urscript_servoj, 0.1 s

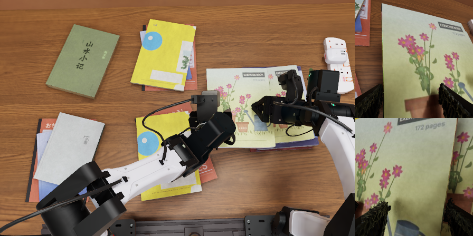R joints -8 82 51 -39 -30 -2, 317 -215 125, 41 43 -80, 9 -90 -43, 58. L joints -56 98 52 6 -22 -45, 308 -84 121, 71 -38 -59, -16 -91 39, 58. Camera 32 35 897, 32 -1 -95, -3 -100 0
servoj([-0.1414, 1.4263, 0.8889, -0.6731, -0.5172, -0.0370]) # right
rq_move(89) # right
servoj([-0.9825, 1.7085, 0.9155, 0.1032, -0.3886, -0.7853]) # left
rq_move(90) # left

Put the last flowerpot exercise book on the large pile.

servoj([-0.3120, 1.5281, 1.0320, -0.7762, -0.7165, -0.3162]) # right
rq_move(91) # right
servoj([-1.0758, 1.8837, 1.2238, 0.0351, -0.4279, -0.8639]) # left
rq_move(91) # left
